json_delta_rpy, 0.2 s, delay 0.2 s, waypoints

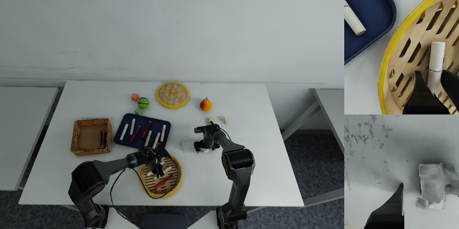R 336 -228 13, -1 0 -100, 18 -98 0, 82. L 220 42 41, 9 -9 -99, -74 -67 0, 33. Camera -103 -31 1045, 54 -1 -84, 1 -100 2

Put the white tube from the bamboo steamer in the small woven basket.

{"right": {"position": {"x": -0.4, "y": 0.3, "z": 0.0}, "rotation": {"roll": -0.4, "pitch": 0.7, "yaw": -0.1}, "grip": 0.41}, "left": {"position": {"x": 0.0, "y": 0.0, "z": 4.0}, "rotation": {"roll": -0.7, "pitch": -0.4, "yaw": -0.2}, "grip": 0.00}}
